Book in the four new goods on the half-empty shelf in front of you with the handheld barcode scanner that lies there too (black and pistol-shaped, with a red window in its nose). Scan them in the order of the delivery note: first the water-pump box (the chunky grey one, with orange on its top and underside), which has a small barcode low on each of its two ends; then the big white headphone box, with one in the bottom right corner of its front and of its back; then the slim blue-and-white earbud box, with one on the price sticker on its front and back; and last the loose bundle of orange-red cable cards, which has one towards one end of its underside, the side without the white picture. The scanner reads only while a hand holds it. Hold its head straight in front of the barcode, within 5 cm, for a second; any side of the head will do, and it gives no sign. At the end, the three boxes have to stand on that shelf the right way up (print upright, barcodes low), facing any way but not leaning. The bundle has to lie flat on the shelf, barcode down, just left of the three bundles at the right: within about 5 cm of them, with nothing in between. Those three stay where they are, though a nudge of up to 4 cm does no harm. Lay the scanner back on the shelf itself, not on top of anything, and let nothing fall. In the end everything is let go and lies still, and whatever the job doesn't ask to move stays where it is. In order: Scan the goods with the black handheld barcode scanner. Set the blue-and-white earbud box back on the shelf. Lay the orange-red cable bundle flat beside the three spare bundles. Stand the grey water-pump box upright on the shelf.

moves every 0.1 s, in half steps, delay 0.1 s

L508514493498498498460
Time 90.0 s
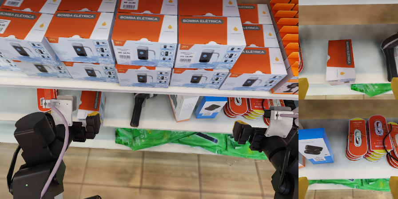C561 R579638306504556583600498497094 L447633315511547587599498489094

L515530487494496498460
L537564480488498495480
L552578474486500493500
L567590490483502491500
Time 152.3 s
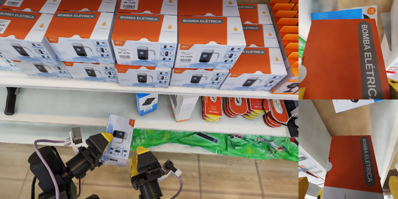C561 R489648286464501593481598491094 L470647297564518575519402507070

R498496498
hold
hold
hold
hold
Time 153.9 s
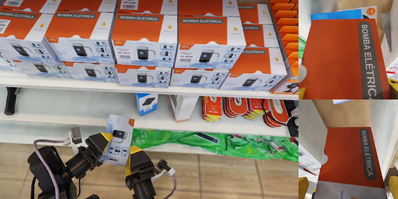C561 R483647286462501592482598491094 L470647297563518575520402507070

R479500517
R481500519
R479500521
R477500522
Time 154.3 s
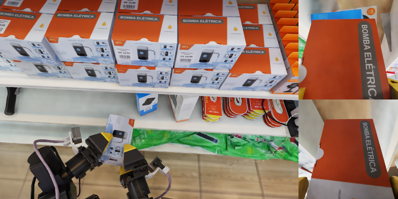C561 R479647288461501592482598491094 L470647297563518575520402507070

R485502519
R495502514
R503502512
R503502512
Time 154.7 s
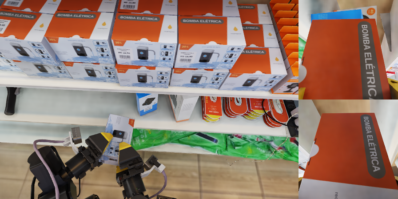C561 R477647288461502592482598491094 L470647297563518575520402507070

R503502512
R503502510
R500504504
hold
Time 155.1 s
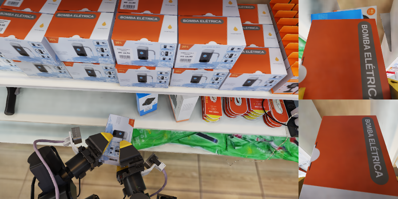C561 R477646290462502592482598491094 L470647297563518575520402507070

hold
hold
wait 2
R500500500500500500460
R502500500500500500460
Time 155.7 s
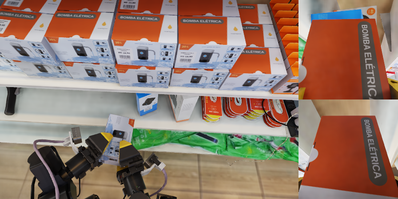C561 R477647290462502592483598491074 L470647297563518575520402507070

R502500500500500500460
R502504500500500498460
R502504500500500498460
R500504500500500498460
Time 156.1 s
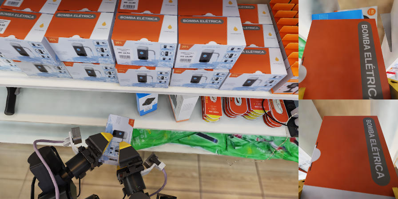C561 R477646290462502592482598491070 L470647297563519575520402507070

hold
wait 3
L500500500502502500525
L500500500502502500525
L502500500502502500521
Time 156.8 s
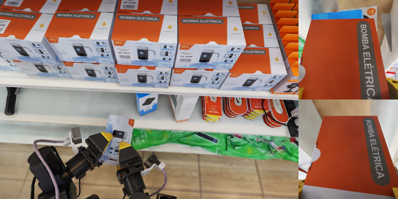C561 R477648290462503592485598491070 L471646297564518575520402506093

R502492500 L498506502
R502492500 L498506502
R502492500 L498506502
R502494500 L494512502498498498500
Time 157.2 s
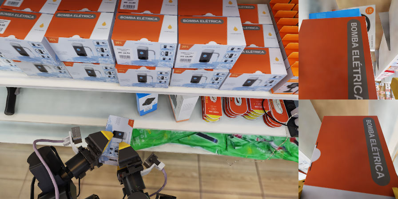C561 R477648290462503592485598491070 L471646297564517575520402506094

R502494498 L492518501498496496500
R502494498 L478518505500490496500
R502496500 L468520508498484498500
L459518513498478500500
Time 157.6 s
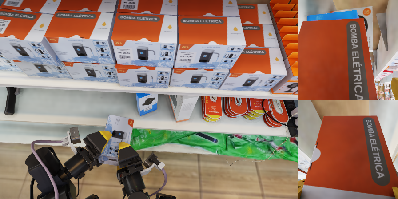C561 R477647290461502592484598491070 L468645297562514577518402504094

L457518513498478502500
L449518515498474502500
L445516518498472502500
L439500520499466510500
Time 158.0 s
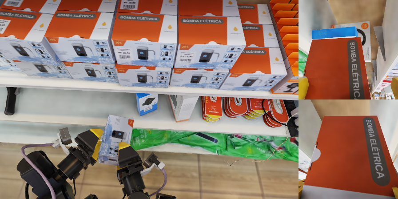C561 R477647290461502592484598491070 L461643299552512585520402502094

L435488520497460516500
L423456519500450530500
L409428520505442542500
R497504508505500480490 L409412514507440544500
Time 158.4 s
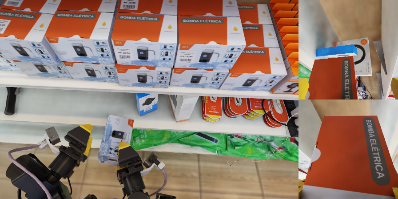C561 R477647290461503592484598491070 L453634301535512593532405501094

R489510519511500457490 L410412510507440542500
R478512538518500433490 L420430507504448532500
R465506552523498418490 L428446505502454524500
R452502565524494408490 L444474504497466514500
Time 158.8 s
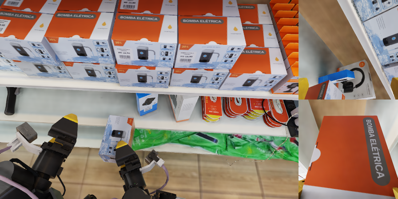C561 R475653294464510593516599496070 L445617301513508599550413500094

R446502570526492402490 L456488503495474508500
R447500574526486402490 L464506504494480502500
R447502576523484400490 L468512506494484500500
R447502580523478400490 L470516506492484501500
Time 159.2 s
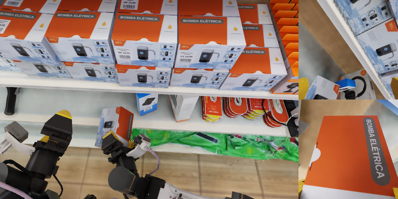C561 R469658305466520592564577506070 L443613301508507599553415502094

R445502582521474400490 L472516506492486501500
R443504584520468402490 L472516506494486500500
R444506586520464402490 L474516506494488500500
R440514590514458413490 L478514503494488500500
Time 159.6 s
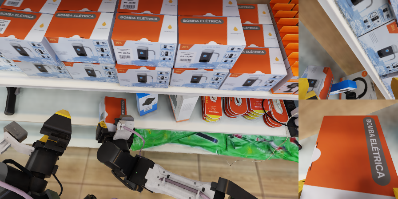C561 R462664318467533588592533522070 L442614301505508600553415504094

R436522596509452421490 L484512503494492498500
R438522596500454444490 L490508501496494498500
R442518594498456464490 L496502500
R453504581501470486490
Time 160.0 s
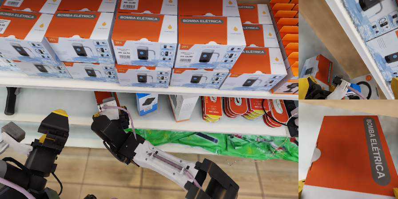C561 R457672333463549579591500542070 L439615302501510599552415508094

R463494571504482502490
R475504550504490504490
R482516537504496504490
R484510527
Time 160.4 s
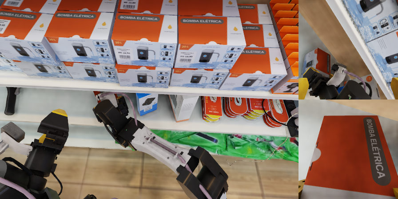C561 R455674340458549576587499549070 L439615302500510599552415509094

R485508521
R487506517
R489506517
R489506517
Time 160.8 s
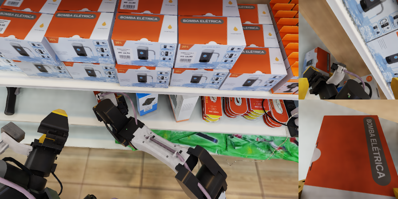C561 R454674341458548577587498549070 L439615302500511599552415509094

R493504513
R497504508
R498504504
R500504502
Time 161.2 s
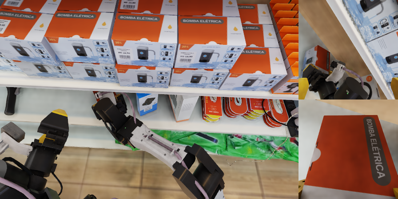C561 R453674343457548577587499549070 L439615302500511599552415509094

R500504502
hold
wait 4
R500502500498500500526
R500502500498500500526
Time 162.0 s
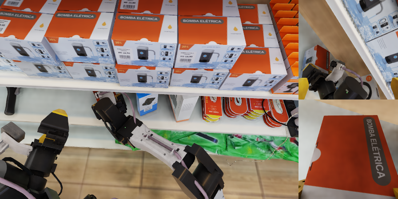C561 R453674343457547577587499549072 L439615302501510599552415508094

R502502500498500500521
R502506496
R500508494
R500508494
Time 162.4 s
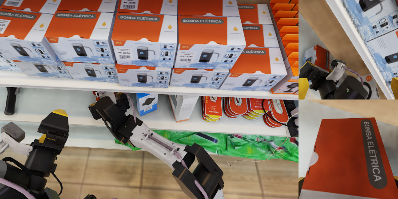C561 R453674344457547577588500548094 L439615302501510599552415508094

R511498481
R520488467
R533478448
R540452435
R541426429504502502500
R537420421506502502500
